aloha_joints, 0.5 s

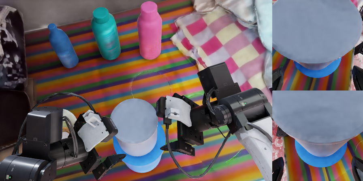R joints 21 77 81 -74 -44 -59, 209 -27 280, -2 74 -67, 100 -2 -5, 97. L joints -7 50 68 -72 35 37, 175 112 293, 41 -63 -66, -83 -56 1, 98. Camera 1 0 880, 47 8 -88, 3 -100 -7
[-0.122, 0.864, 1.187, -1.257, 0.613, 0.646, 0.99, 0.363, 1.345, 1.414, -1.290, -0.773, -1.027, 0.99]

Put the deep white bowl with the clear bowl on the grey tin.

[0.024, 0.868, 1.212, -1.376, 0.715, 0.834, 1.00, 0.278, 1.354, 1.472, -1.380, -0.822, -1.156, 1.00]
